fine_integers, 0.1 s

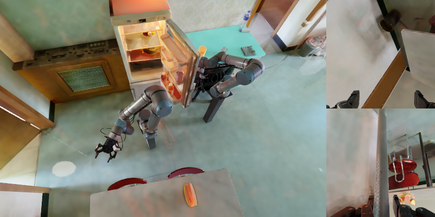R 68 -91 179, -59 64 -50, -74 -67 1, 33. L -255 881 313, -57 76 -32, -54 -64 -55, 88. Camera -668 588 1579, 42 -20 -88, -43 -90 0
6842,-9081,17897,-22162,9803,12799,3331,-25477,88101,31342,-20206,3081,10573,8760

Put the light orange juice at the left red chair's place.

6842,-9084,17904,-22164,9801,12794,3347,-14738,91882,29499,-19570,7920,9288,8760
